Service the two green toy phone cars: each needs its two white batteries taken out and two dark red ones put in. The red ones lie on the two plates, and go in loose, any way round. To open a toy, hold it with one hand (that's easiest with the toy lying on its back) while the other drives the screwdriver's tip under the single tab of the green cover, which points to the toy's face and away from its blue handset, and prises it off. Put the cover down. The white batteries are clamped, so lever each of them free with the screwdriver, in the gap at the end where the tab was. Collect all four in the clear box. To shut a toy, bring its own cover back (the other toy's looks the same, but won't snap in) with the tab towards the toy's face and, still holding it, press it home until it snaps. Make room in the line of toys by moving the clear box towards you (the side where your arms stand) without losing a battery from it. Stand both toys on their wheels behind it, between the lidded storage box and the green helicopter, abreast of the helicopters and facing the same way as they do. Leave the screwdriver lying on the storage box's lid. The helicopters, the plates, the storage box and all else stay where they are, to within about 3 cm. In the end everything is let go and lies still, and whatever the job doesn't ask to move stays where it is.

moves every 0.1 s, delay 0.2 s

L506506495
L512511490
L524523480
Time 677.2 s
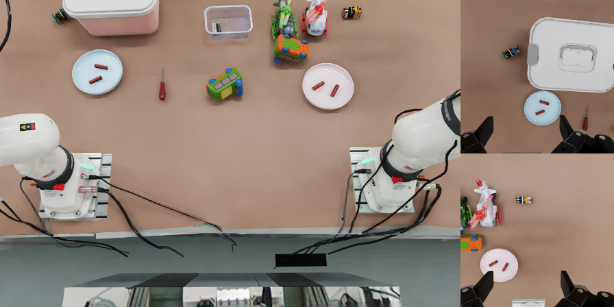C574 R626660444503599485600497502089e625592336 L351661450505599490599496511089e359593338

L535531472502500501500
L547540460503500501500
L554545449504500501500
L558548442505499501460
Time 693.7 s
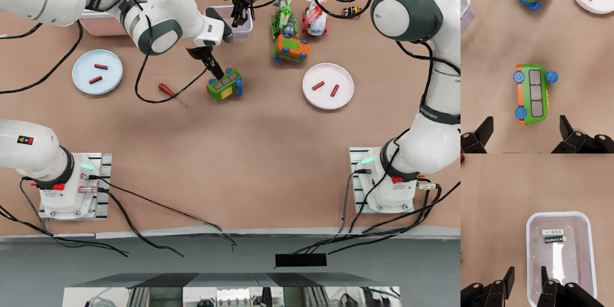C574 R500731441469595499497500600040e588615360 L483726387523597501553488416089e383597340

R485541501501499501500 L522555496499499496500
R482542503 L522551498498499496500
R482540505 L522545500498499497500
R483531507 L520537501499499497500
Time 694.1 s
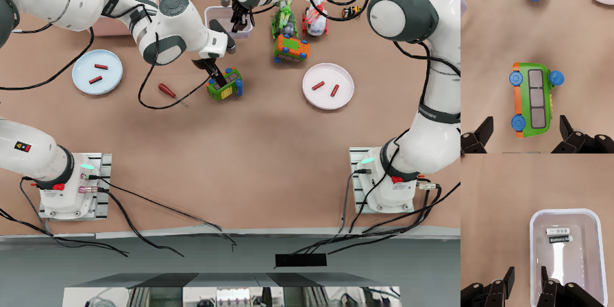C574 R500737439470595498496501600040e587617361 L485738387523597503553490416089e388601346

R483524509 L519532501499499497500
R485515510 L516523500500499497500
R486509510 L513517499500499497500
R488505509 L511512499500499497500
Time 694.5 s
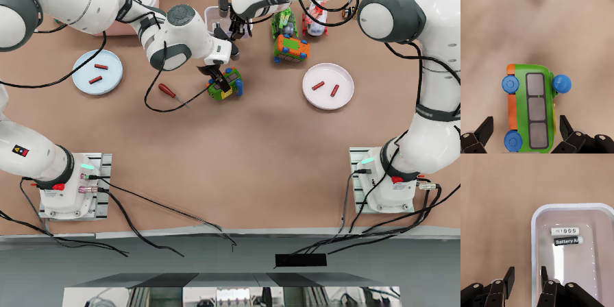C574 R498746438470595497495501600040e584622363 L488746387523597502553489416089e392607351

R488504508 L509510498
R489505508501500501460 L509510498499499497460
R490505507501500501460 L508510498499499497460
R491506507501500501461 L507510498499499498460
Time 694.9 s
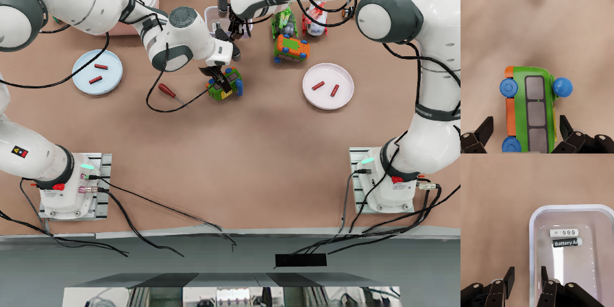C574 R497746439470595498495501600039e584623364 L489747387524597502554489416088e394608352

R493506505501500501477 L505508498499500498460
R496504504501500501493 L503507499499500499460
R499504501 L500507498498500500460
R501504499 L499507498498500500460
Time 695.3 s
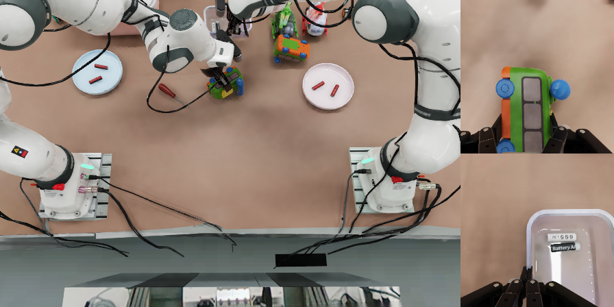C574 R495746440469595499495500600003e583624365 L491748387526597503554488417062e394609353

R502504498 L499507497
R502504498 L499507497
R502504498 L499507497
R502503498 L499507497
R502503498 L498507497
R502503498 L498497497
R502503498 L498487497
R502499496 L494471497
R502495493 L489456497
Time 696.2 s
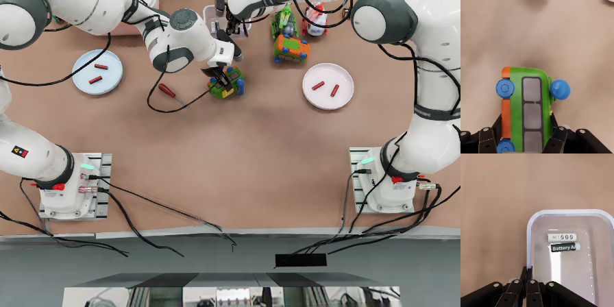C574 R494747441469595499495499600003e582625365 L491748388526596503554488417062e394609354

R501495483 L474449498
R501495472 L459447500501501503490
R501495454 L436449498502502504490
R502495437 L419454495503502505490
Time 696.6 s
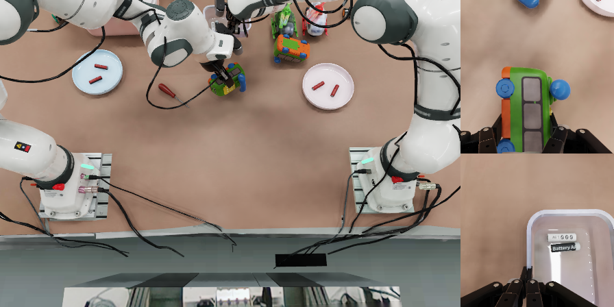C574 R494747441468595500495499600003e582624364 L492740388529596500554483418062e388606353

R504495424 L410459493504502505490
R508495417497502498496 L408466494505501507490
R511494435496503498496 L423480493506501509490
R514494438496503498497 L431486494507501510490
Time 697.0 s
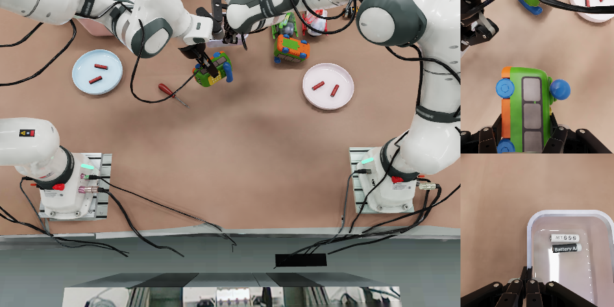C574 R491747429467594501493496600003e582620361 L478726389534594497553478418062e378596341

R514494440496503499497 L441486493506500509490
R513495444496504499497 L451486494505501507490
R512496447496504499497 L458486497504500505490
R512499459497504499497 L470489497504500504490
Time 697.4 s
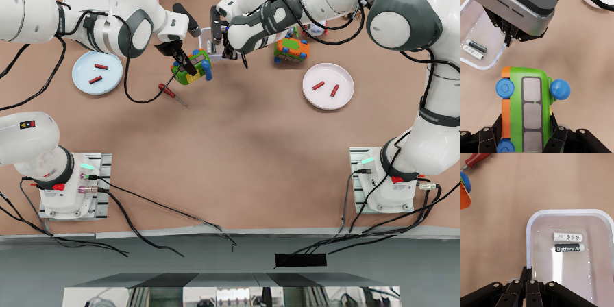C574 R491747414468595500491497600003e583615355 L462722388530595499553482417062e379590320

R512502469497504499496 L480492495503501503490
R512502478496504499496 L486495493502501502490
R512502482496504499497 L489496492
R512502482495504499497 L488497493
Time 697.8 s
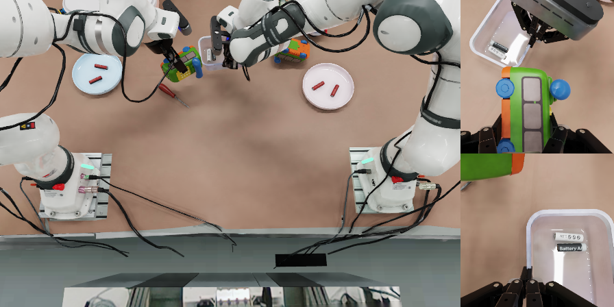C574 R492747407468595501491496600003e583612352 L456719389527596501554486417061e381589310

R512502482495504499497 L488497493
R512502482495504499537 L489496496
R512502482496504499537 L492494499503500502490
R512502482496504499536 L495493501503500502490
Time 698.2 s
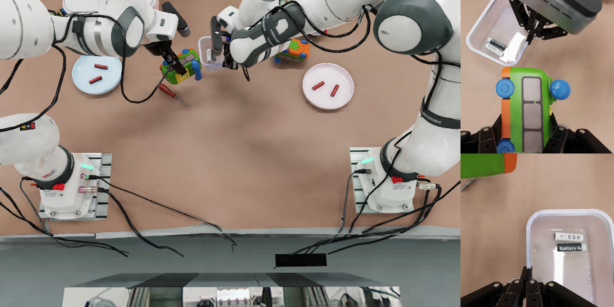C574 R492747406468595501492496600003e584612351 L455720387528596499553484417061e381589309

R508497488497504499524 L498494502
R503490495499503500511 L499496502
R500487500
R500487500 L501502501
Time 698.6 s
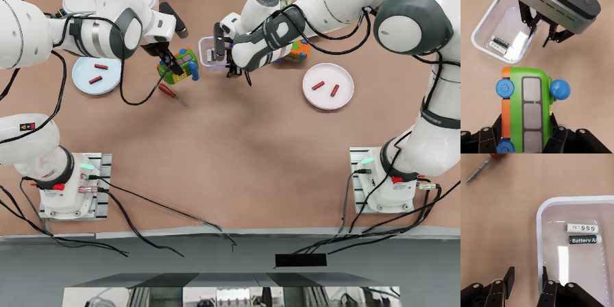C574 R495750402470595498493500600040e584612351 L453718387526597502553488416061e382590304

R500491499 L501503500
R501496498 L502502500
R502500499 L502502501
R502503500 L502502501
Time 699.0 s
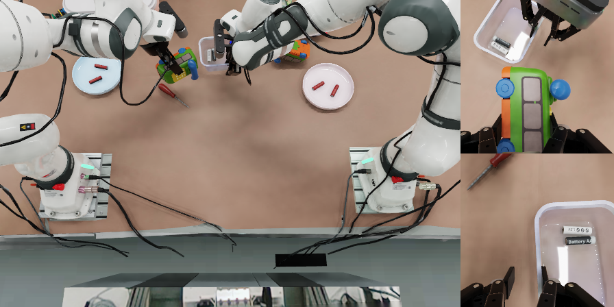C574 R494747402468595499495499600040e585610350 L453718387525597503554488416061e382590302

R501503502 L502502501
R503494503 L502502501
R505484503 L502502501
R512474503499501501540 L509495504501503498490
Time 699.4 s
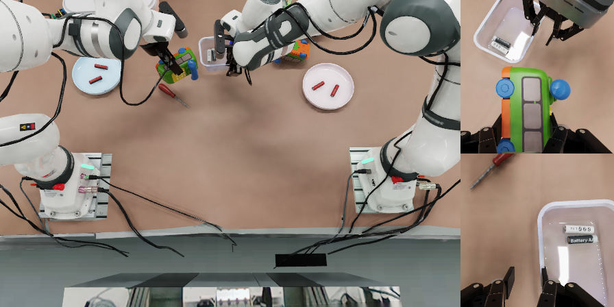C574 R495747402469595499495500600040e585609349 L453718387525597503554488416061e382590303

R520465502498501501540 L516488508503506498490
R533466501495502502540 L530473516506513496490
R544470502493503503535 L542461523510519496490
R559471503489505505522 L555449528512525495490
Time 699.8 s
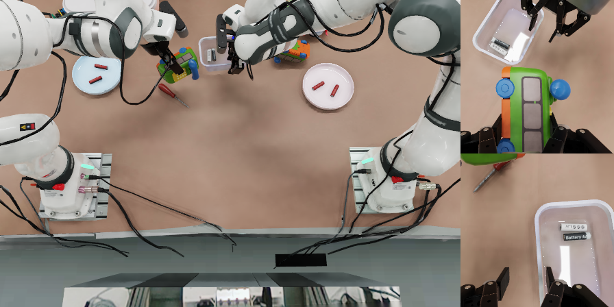C574 R497741402469595498497502600060e589606347 L454717388526596503552489415061e382590303

R570471504486506506510 L563442531514528494490
R577464506481509508500 L564443529513529494490
R579456507478511510500 L561447527512528495490
R572448509475514511500 L552456522509524496490
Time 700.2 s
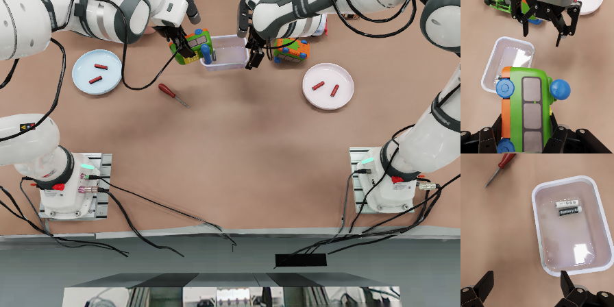C574 R514733404464593487505515599088e599599344 L468702396532594510532499405061e381590306

R566445511473516512500 L545463518507521496490
R552445512472516512500 L534473514505516497490
R539448514472517513500 L526480510504513498490
R522450518471517512500 L517487505502509499490
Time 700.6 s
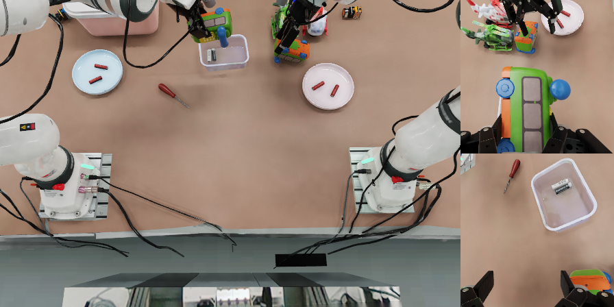C574 R537718405452582468517544588088e612594339 L482689403538592513511509401061e380589314

R510452521471518511500 L512491502501506499490
R497453523470518510500 L508494500501505500490
R488456525470517510500 L506495500501504500490
R477460525470516510500 L506495499501503501490
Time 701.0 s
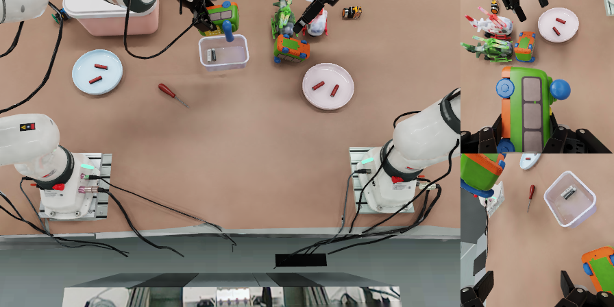C574 R545700407435562456524571566088e617593340 L486687406541591512505511401061e379590319

R470463526471516509500 L506495499501503501490
R459468525473514508500 L505495500
R450472523476512507500 L503497501
R443482515481509505500 L501499501
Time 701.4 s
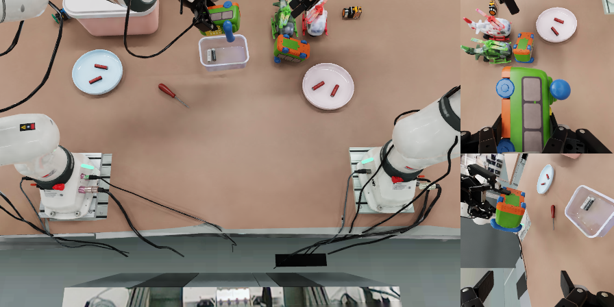C574 R538685410421540454524590537088e618595343 L487686405540591512502512401061e379590319

R438490508485507504500
R444501502490504502500
R451509500494503500500
R465512502496502499500
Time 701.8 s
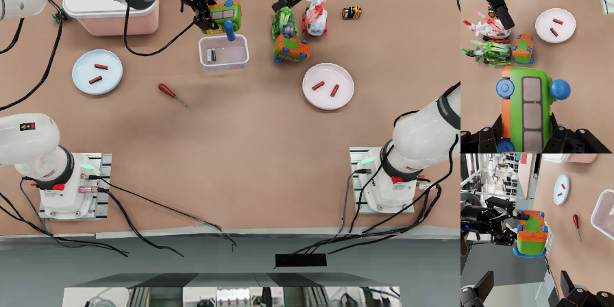C574 R522676411414525455520597516088e616596346 L487685406540591511501512401061e379590320

R475513505498502498500
R486511509499502498500
R492509512499503499500
R495508514
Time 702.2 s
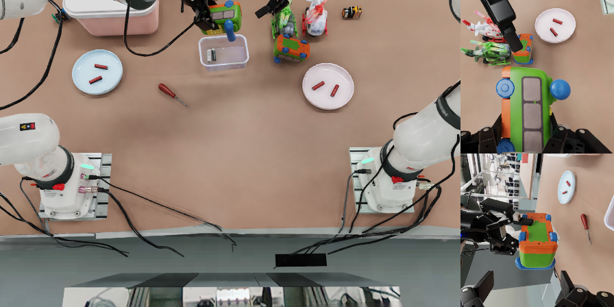C574 R511678407414523454520597513088e613597347 L487685405540591511501511401061e379590320

R496508513
R497509513
R497509512
R497507511
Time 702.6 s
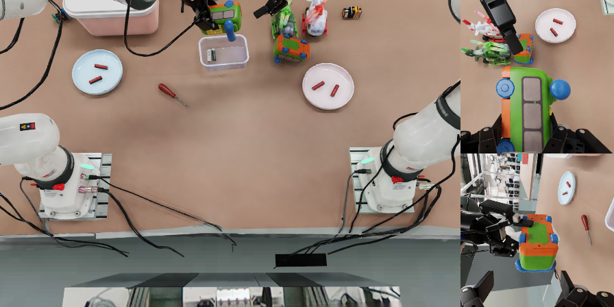C574 R511678407414523455520597512088e613597347 L487685405540591511501511401061e379590320

R497504508
R498501506
R500499504
R501498501
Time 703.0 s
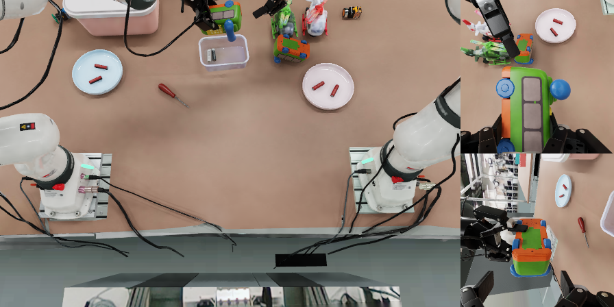C574 R510680410413524456521597511088e612598349 L487685405540591511501511401061e379590320

R501498499
R501499498
R501499497
R501499497
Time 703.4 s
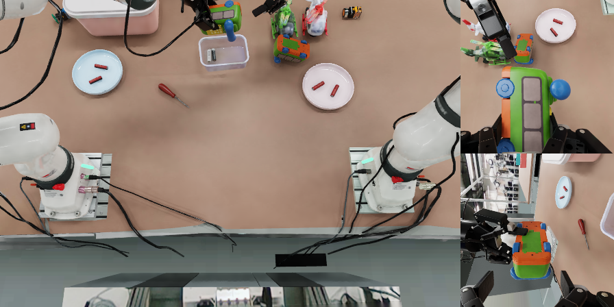C574 R510680411413523457520597511088e612599350 L487685405540591511501511401061e379590320

R501499498
R502499498
R502499498
R502499498
R502499498
R493502493500500501500
R484505488500501502500
R474508483500501503500
R468513480500502504500
R468515481501502504500
R471516483502502503500
R476516488502501502500
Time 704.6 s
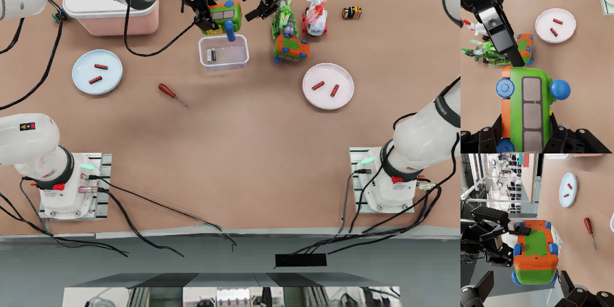C574 R503680406412520456518598509088e611599350 L487685405540591511501511401061e379590320

R480514491502501502500
R487511496502501502500
R491510499503501502500
R495509501503501502500
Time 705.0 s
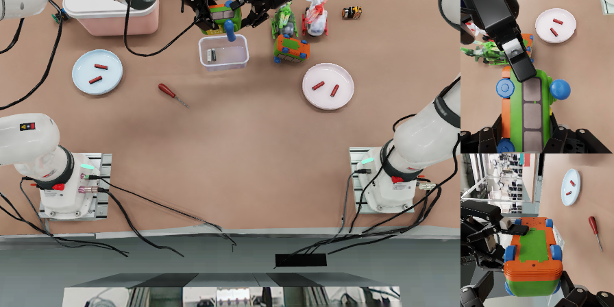C574 R497682401412520456518598509088e609599349 L487685405540591511501512401061e379590320

R496508502503502502500
R496508501502502502460
R496508501502501501460
R496507500502501501460
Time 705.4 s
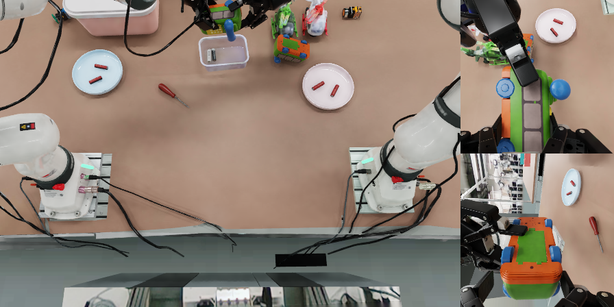C574 R496683401412519457517598509088e608599349 L487685405540591511501512401061e379590320

R497505500501500501460
R498502500501500501460
R498500500501500500460
R499500501501500500460 L502498501
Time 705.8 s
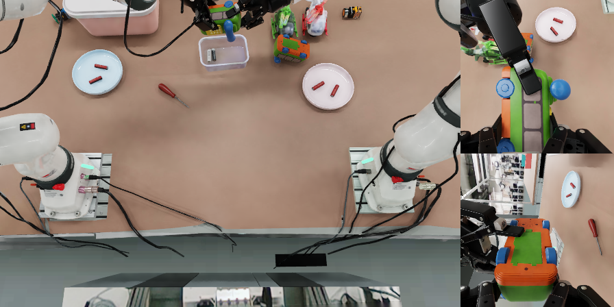C574 R495685401411519458516598510061e608600350 L487686405540591511501512401061e379590320

L502498501
L502498501
L502498501
L502498500
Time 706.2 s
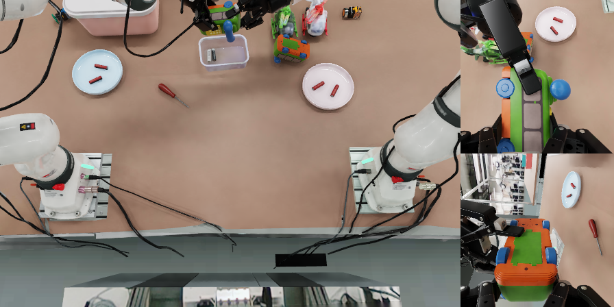C574 R495685401411519458516598510061e608600350 L487686405540591511501512401061e379590320

L502498500500500499528
L502498500500500499529
L502498500500500499529
L502499500500500499520
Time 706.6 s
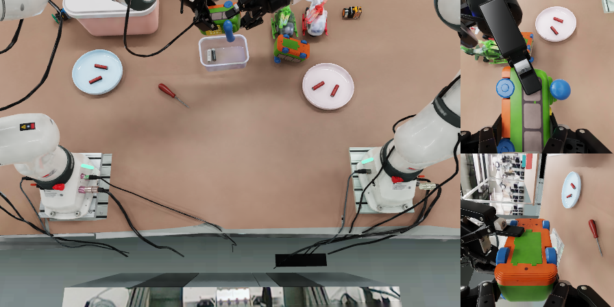C574 R495685401411519458516598511061e608600350 L487686405540591512501512401065e379590320

R502497500 L500502499499500500508
R503496501 L499504498
R503496501 L499504498
R502496500 L499504498
